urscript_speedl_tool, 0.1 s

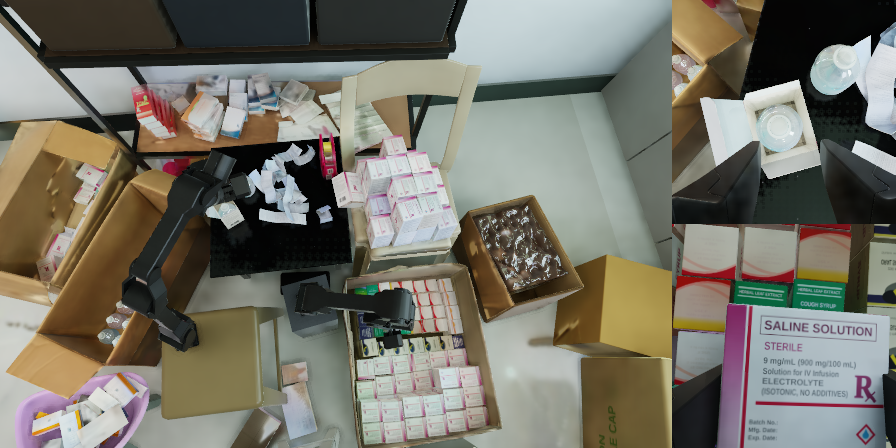R 197 1461 119, 37 93 1, 16 -5 -99, 61. L -322 1026 414, -16 91 38, 94 2 34, 29. Camera 1656, 0 95 31, 100 0 0

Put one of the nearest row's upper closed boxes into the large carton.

speedl(in_tool([-0.005, -0.001, 0.009, 0.00, 0.00, 0.00]), a=5) # right
rq_move(79) # right
speedl(in_tool([0.000, 0.000, 0.000, 0.00, 0.00, 0.00]), a=5) # left
rq_move(171) # left
